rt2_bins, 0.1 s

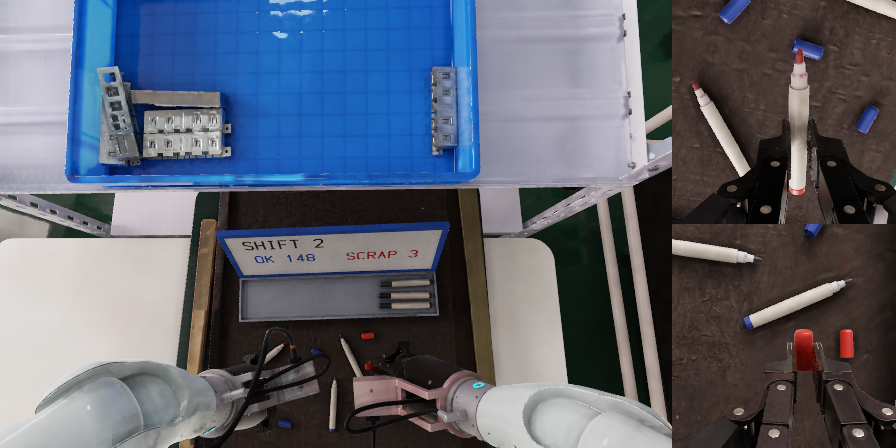R 374 -13 112, 5 41 -91, 99 11 11, 10. L 330 155 112, -6 -16 -99, -95 -31 10, 9. Camera 452 25 871, 22 6 -97, 5 -100 -5

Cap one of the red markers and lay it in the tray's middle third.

0 128 131 133 135 133 117 255 132 125 132 122 124 115 255
